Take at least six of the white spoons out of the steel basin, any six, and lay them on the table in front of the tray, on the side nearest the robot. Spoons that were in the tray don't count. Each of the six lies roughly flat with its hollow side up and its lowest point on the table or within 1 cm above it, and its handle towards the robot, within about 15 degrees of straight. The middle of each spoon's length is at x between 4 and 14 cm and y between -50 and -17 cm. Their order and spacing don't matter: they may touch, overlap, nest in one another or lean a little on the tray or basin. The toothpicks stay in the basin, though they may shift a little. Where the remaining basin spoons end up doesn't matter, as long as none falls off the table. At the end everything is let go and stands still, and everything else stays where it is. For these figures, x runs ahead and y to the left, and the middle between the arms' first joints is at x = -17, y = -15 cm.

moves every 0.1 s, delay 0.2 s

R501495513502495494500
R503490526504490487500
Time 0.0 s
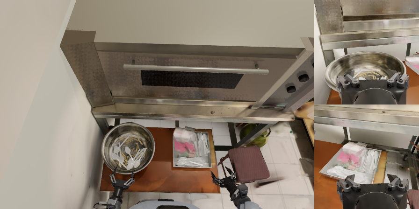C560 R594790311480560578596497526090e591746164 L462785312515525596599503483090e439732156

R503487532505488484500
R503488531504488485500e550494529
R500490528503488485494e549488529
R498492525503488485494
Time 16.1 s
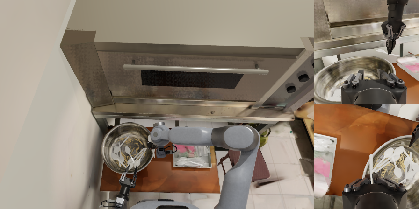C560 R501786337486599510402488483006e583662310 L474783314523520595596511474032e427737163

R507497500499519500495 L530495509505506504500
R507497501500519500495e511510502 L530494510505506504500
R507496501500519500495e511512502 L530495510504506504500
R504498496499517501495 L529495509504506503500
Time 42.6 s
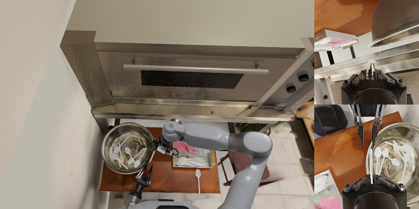C560 R504785332472596499411475539006e606684308 L497779314539512591412475541024e437745164

R528515483502495496495 L484496475501496500500e487466488
R529515483502495496495 L486497474
R528515483502495497495 L485497475500497500500
R528515483501495497495 L490497486508500522500
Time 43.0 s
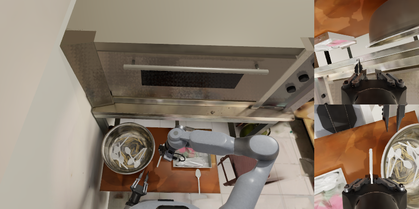C560 R515791326477597500408478532006e611684305 L491779303535511593411475537024e433732158

R529515482501495496495 L496498497514503543500e503493496
R528514483502496496495 L494497503516503548500e497499501
R528514482502496496495 L499494502517505548500
R528515483501495496495 L498494502517505549500
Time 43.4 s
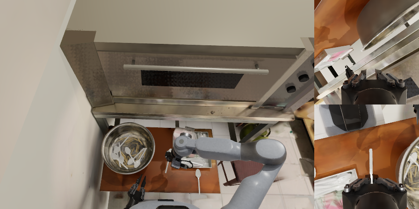C560 R526797319482598501405482525006e618684300 L489779298533513594430436533024e434725155

R528515483501495497495 L497495502516505548500
R528515483501495497495 L497495502517505548500e487500504
R529515482501495496495 L498494503517505548500e485502506
R528515483501495496495 L501494502517506548500
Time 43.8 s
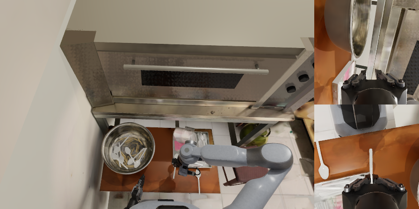C560 R537802313487599503403486518006e623685296 L488779298532513594496401515024e433724155

R528515482501496496495 L500494502517506548500
R528515482501496496495 L499495503517505548500
R528515481501495496495 L498496503517505547500
R528515481500495497495 L497497502516505547500e506501498
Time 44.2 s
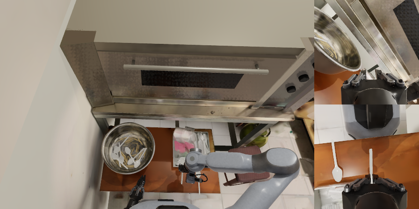C560 R547808308491600504401491512006e628686291 L488779298533512594557418490024e430724156

R527516480500496497495 L496497502516504549500e506500498
R517510488500498498495 L499496502510502527500
R513511489499498498495 L499496502508502522500
R514514491501497498495 L499498501510504531500e501500500
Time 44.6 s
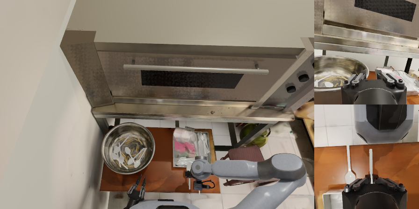C560 R558813302496600506400496505006e633687286 L488779298532511594594482470024e433724155

R515515489500498498495 L497498502510502530500e496501501
R509508491 L500497501506502516500
R505508496 L500497502502501503500
R503511497 L499497502
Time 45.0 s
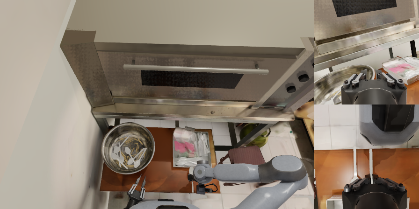C560 R563818298499600506400498501006e634689284 L488778298532510594591524466024e433724155

R503512497 L499497502e487502505
R503510498500499499495 L500498502e485502506
R503508499 L501498501
R502507498 L500498501
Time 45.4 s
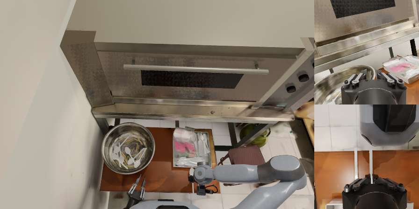C560 R564822297499600506400499501006e634691285 L488778298532510594590526466024e431725156

R502507498
R503507498
R503506499 Le490500504
R502504499500500499514 Le490501504
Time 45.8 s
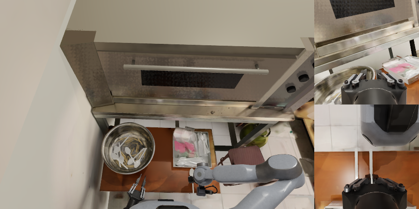C560 R565824296499600506400499500006e634692286 L488778298533510594590526466024e430725157

R501502500500500499513
R501501499500500499510
hold
hold
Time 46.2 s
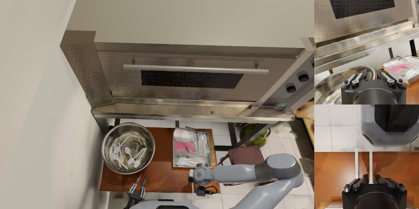C560 R565825296499600506400499500016e633693286 L488778298533510594590526466024e428725158

hold
hold
hold
hold
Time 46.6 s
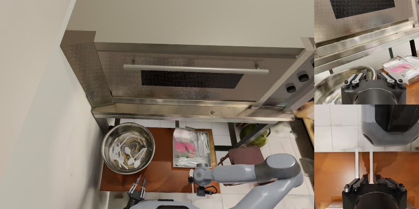C560 R565826296500600506400500500017e633692287 L488777298533510594590526466024e427725158

R495486503500497500500
R490471505499494500500
R478466513500487501500
R470469516500482501500
R467472517500481501500
R468474519501481501500
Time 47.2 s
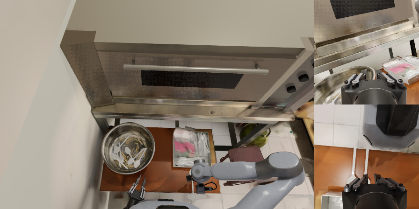C560 R559816298499600504401500487017e630687288 L488777298533510594590526466024e427725158

R468475518501481501500
R467475518501481501500
R466475518501481502500
R467475518501481502500
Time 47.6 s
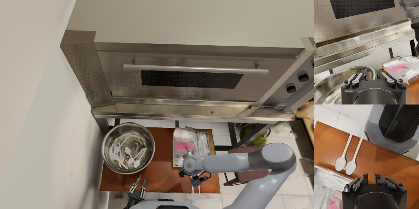C560 R547806304497600503409499460017e621679296 L488777298533510594590526466024e427725158

R469477518501482501500
R471479517501483501500
R472485516501483502500
R473489515501482502500e474481508
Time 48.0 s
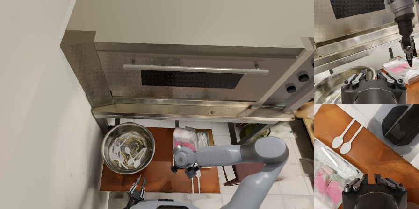C560 R534796310495600501423497436017e612673301 L488777298533510594590526466024e427725158

R474494513501481502500e471481508
R478496515502481501500
R479499513501482501500
R476499512501482501500e462474504
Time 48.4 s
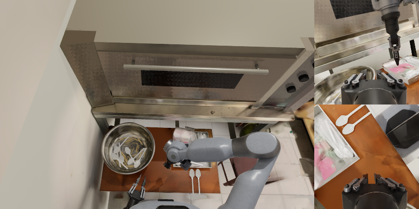C560 R523793315492600501441496419017e604668304 L488777298533510594590526466024e427725158

R479498515502482501500e462474502
R479498515501482501500
R479498514501482501500
R476498513501482501500e470490502
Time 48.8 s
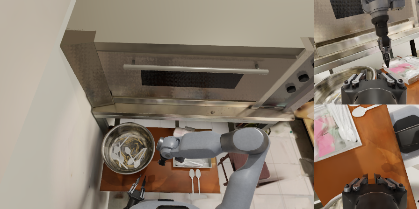C560 R513792319489599499466496406017e591661307 L488777298533510594590526466024e427725158

R475498513501482501500e464484500
R477497516502482501500
R478499516502482501500
R478501514501482502500e473497501
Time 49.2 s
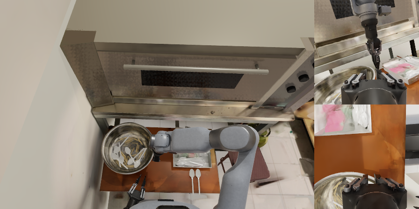C560 R502792325487599497496496400017e578658309 L488777298533510594590526466024e427725158

R479506511500482502500e475502503
R483508513501482501500
R484514510501482501500
R486519509501482501500e491525512
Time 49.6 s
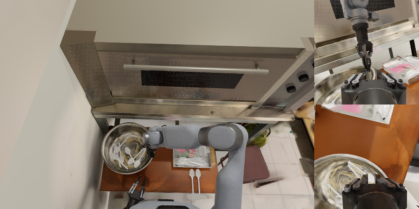C560 R492793329486599494524498403017e568659310 L488777298533510594590526466024e427725158

R488523507500482501500e500535516
R487524505499483503500
R489522505500484502500
R493520504500487501500e503532510
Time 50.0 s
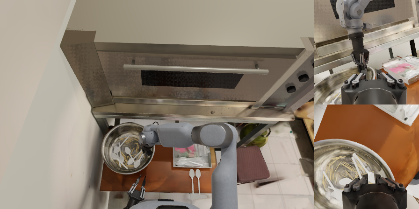C560 R486801332486599491550500413017e564668315 L488777298533510594590526466024e427725158

R493517502499490502500e504529508
R496510502499494501500
R497507503500495500500
R497507503501494501500e506520504
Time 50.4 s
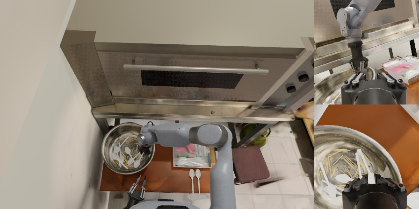C560 R483809333485598489565501424017e565680318 L488777298533510594590526466024e427725158

R498508501500495501500e510524505
R498507500499496501500
R497505501500496500500
R498505502500496500500e505517502
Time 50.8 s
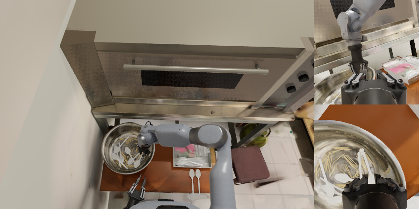C560 R482811334485598488571502430017e567686319 L488777298533510594590526466024e427725158

R499506502500496500500e508522502
R498506501499498501500
R498502501
hold
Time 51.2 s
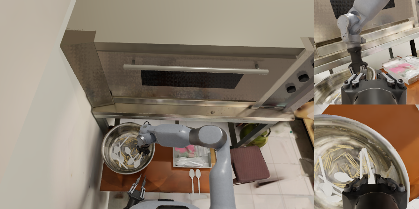C560 R481814334485598487575503434017e568692320 L488777298533510594590526466024e427725158

hold
hold
R500504499498493500500
R499509497496487501500
R500512498496486501500
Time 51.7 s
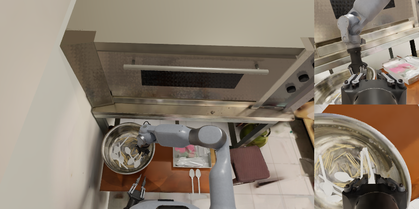C560 R480814334485598486577502436017e567693320 L488777298533510594590526466024e427725158

R500512499496486502500
R499514499498492501500e497518500
R499517499
R498514496
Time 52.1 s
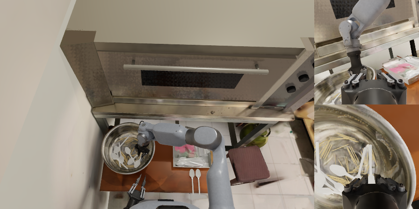C560 R480818332486596478588502452017e564697320 L488777298533510594590526466024e427725158

R499511497
R499507499
R499505499
R500502500500501500483
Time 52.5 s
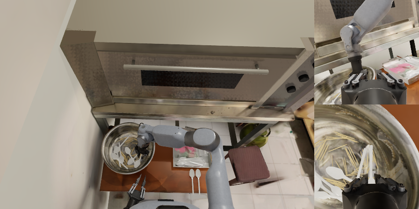C560 R479823332486596477588501453017e564703320 L488777298533510594590526466024e427725158

R500500500500501500483
R501500500500500500490
R500500500500500500492
R501490501500501500492
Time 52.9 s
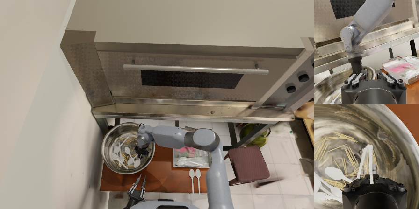C560 R479824331486596477588501452009e564705320 L488777298533510594590526466024e427725158

R501480501501501500493
R500468502501507500492
R499462500501513499492e511470500
R500463500501516499492e512473499
